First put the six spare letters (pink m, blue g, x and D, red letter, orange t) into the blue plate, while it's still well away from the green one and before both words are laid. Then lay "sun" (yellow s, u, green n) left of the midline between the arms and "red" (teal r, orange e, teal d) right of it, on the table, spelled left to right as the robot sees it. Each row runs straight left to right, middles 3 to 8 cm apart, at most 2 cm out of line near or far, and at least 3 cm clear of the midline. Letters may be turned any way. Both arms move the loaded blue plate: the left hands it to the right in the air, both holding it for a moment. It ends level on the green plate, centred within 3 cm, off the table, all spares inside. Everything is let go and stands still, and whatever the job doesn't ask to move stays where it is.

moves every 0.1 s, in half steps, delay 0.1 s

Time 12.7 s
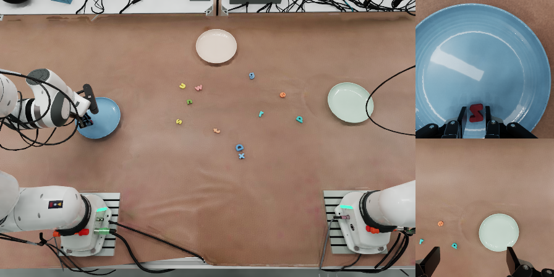C571 R632655412501600498600499496089e639592295 L366752359500600500538500407028e376592294

hold
hold
L500482496
L500462496
L512426502500500500514
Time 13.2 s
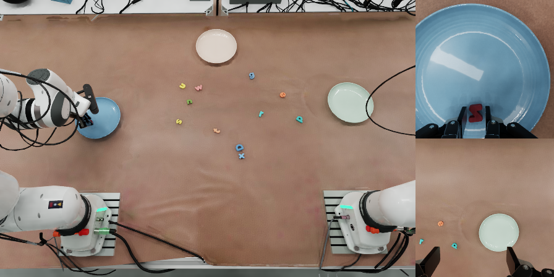C571 R632655412501600498600499496089e639592295 L366751358500600499538499407028e376591292

L522396508502500500514
L564384523502498500513
L601384536
L639412549
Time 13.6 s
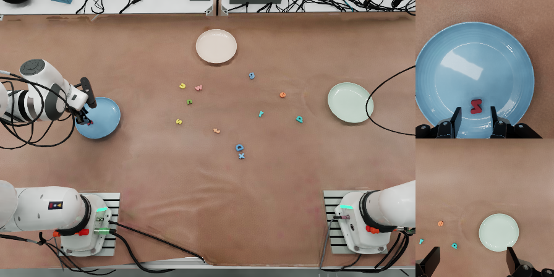C571 R632655412501600498600499496089e639592295 L370740360500600499539499408043e378588283

L661440559
L667474565
L667494569
L665508573
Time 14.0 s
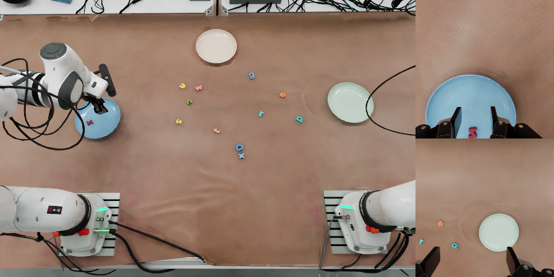C571 R632655412501600498600499496089e639592295 L397728366499600501539502408043e382587277

L667518579
L669522583
L668524585
L668524585
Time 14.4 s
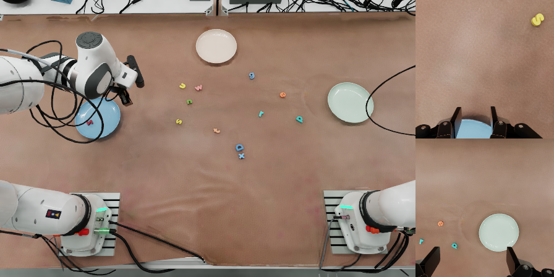C571 R632655412501600498600499496089e639592295 L422727374501600501539501408043e388589285

L666522587
L664522589
L664522591
L666524593
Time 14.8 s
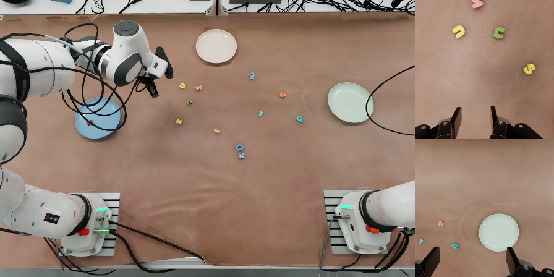C571 R632655412501600498600499496089e639592295 L447727382502600500539499408043e395595297

L666526593
L666534593500500504500
L664542593
L640560587
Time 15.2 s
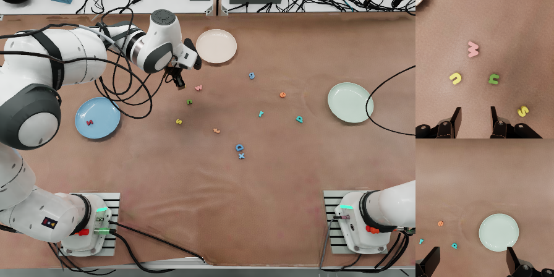C571 R632655412501600498600499496089e639592295 L472727390501600499539499408043e405605308

L617576580
L571582565
L533580555
L505560546
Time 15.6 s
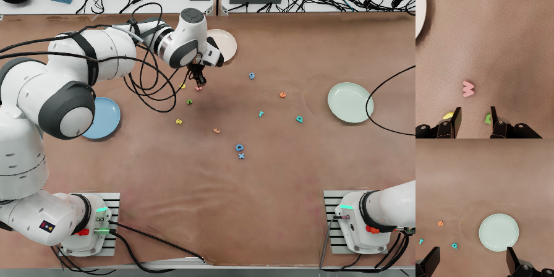C571 R632655412501600498600499496089e639592295 L487734395502600498539498408043e413615316

L493536540
L491520536506498504500
L493512532506500504500
L491514528504500504500
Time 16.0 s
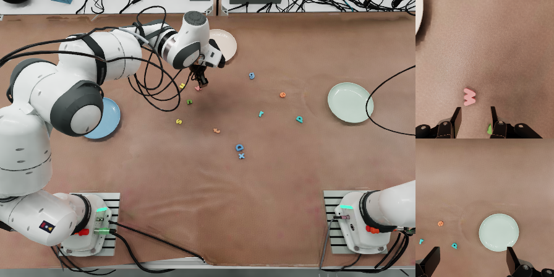C571 R632655412501600498600499496089e639592295 L488738397502600498540497408043e415620319

L492516526504500504500
L494516522
L496516516
L498512510
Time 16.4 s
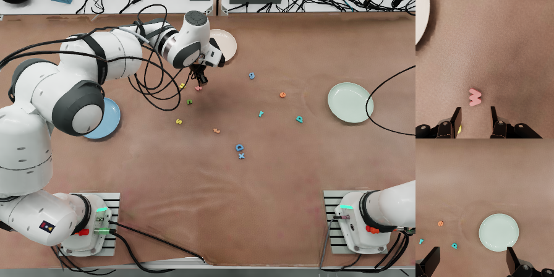C571 R632655412501600498600499496089e639592295 L487739399500600500540500408043e415621319

L500506506
hold
L502494498
L502494494
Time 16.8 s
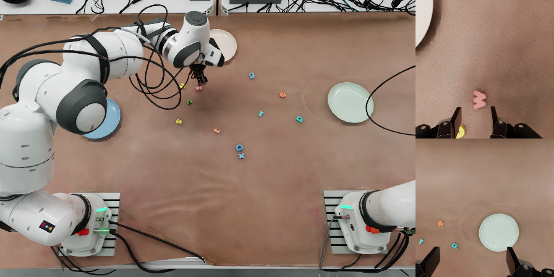C571 R632655412501600498600499496089e639592295 L487741401499600500540500408043e415623321

L502496494
L500496494
L498498496
L496498496
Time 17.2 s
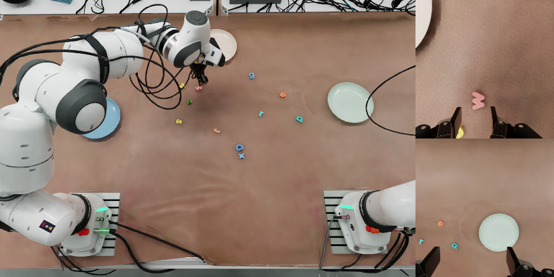C571 R632655412501600498600499496089e639592295 L487741401500600499540499408043e415623321

L496498498
L496498496
L496498496
L496498496
L496498496
L496498496
L496498496
L496498496
L498498498
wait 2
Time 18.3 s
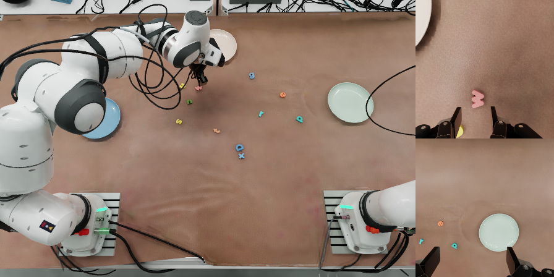C571 R632655412501600498600499496089e639592295 L487740400500600499540499408043e415622320

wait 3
L500518500
L500536500500502500500
L500552502500504500500
L504564506
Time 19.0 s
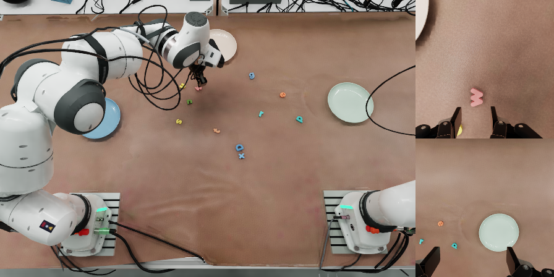C571 R632655412501600498600499496089e639592295 L486742399499600499539499408043e415623321

L508566510
L510564512502504496500
L510552514
L508542514
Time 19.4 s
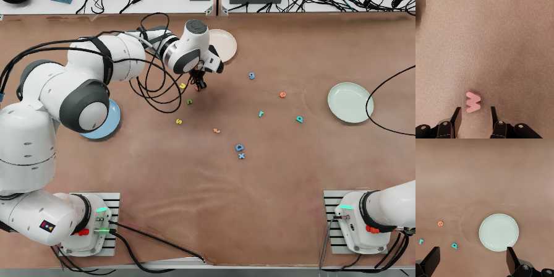C571 R632655412501600498600499496089e639592295 L486750398499600498538499408043e415625322

L508532516
L508528516
L508522516
L508518516
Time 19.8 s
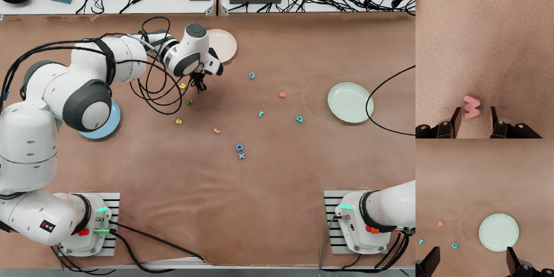C571 R632655412501600498600499496089e639592295 L486753398499600498538499408043e416627323

L508516516
L508514516
L506514514
L506510512
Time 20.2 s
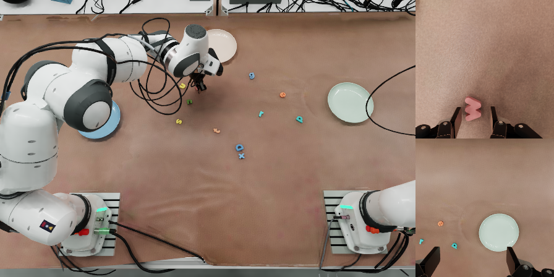C571 R632655412501600498600499496089e639592295 L486754399500600499538499408043e416627323

L508506510
L508500506
L506498504
L504498500
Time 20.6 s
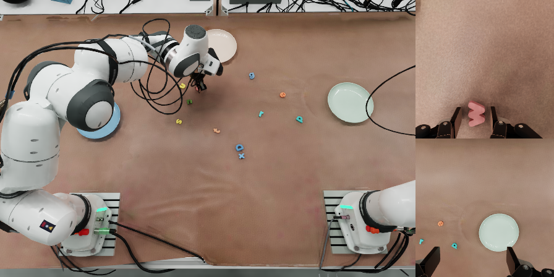C571 R632655412501600498600499496089e639592295 L487755400501600499537499407043e416629324

L500498498
L498498496
L496498496
L496498496
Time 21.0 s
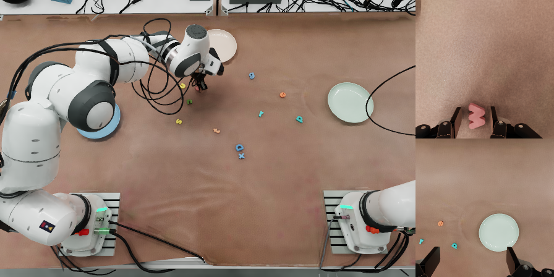C571 R632655412501600498600499496089e639592295 L487755401501600500537500407043e417629324

L496498496
L496498496
L498498496
L498498498
hold
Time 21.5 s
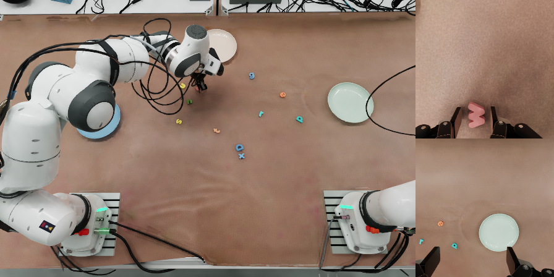C571 R632655412501600498600499496089e639592295 L487755400500600499537499407043e417629324

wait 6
L500498498500498500460
L500498498500498500460
L500498498500498500460
L500498498500498500476
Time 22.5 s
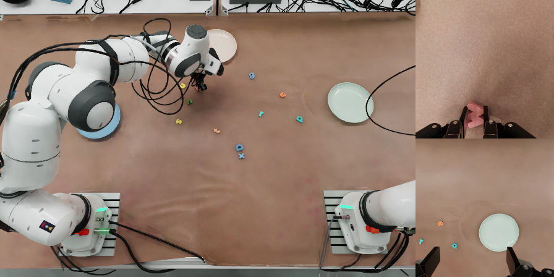C571 R632655412501600498600499496089e639592295 L487755400500600500537500407023e417629324

L500498498500498500478
L500498498500498500478
L500500498500500500478
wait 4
L500482498
L500464498
L488426494500498500490
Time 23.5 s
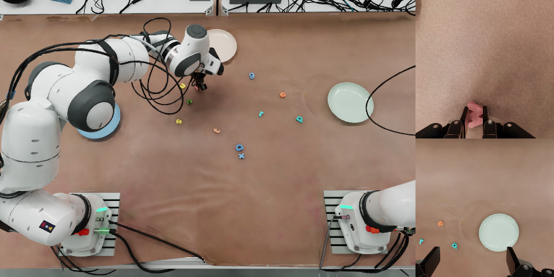C571 R632655412501600498600499496089e639592295 L487753401500600500537500407022e416627323

L476396492
L432386477498494500490
L391390464498492498490
L347420453498492498490
